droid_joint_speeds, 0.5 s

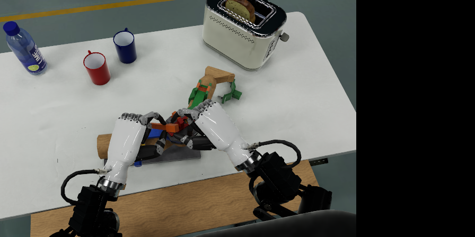R joints 14 -16 48 107 -126 -19 -7, 387 -11 265, 10 99 -13, 71 2 71, 25, tips -59 126 175, -65 174 194, -64 126 142, -82 132 131, -102 138 120. L joints -15 15 -46 -104 124 23 11, 399 7 252, 26 -93 -25, 73 2 68, 11, tips 20 129 183, 22 178 192, 28 136 142, 50 141 136, 71 145 129. Camera 98 30 867, 46 -8 -89, -17 -99 0

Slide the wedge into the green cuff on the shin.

[0.00, 0.00, 0.00, 0.00, 0.00, 0.01, -0.01, 1.00, 0.000, 0.003, -0.001, -0.001, -0.011, -0.001, 0.000, 0.000, 0.000, 0.000, 0.000, 0.000, 0.000, 0.000, 0.000, 0.00, 0.00, 0.00, 0.00, 0.00, 0.00, 0.00, 0.69, 0.000, -0.005, 0.001, 0.000, 0.014, 0.002, 0.000, 0.000, 0.000, 0.000, 0.000, 0.000, 0.000, 0.000, 0.000]
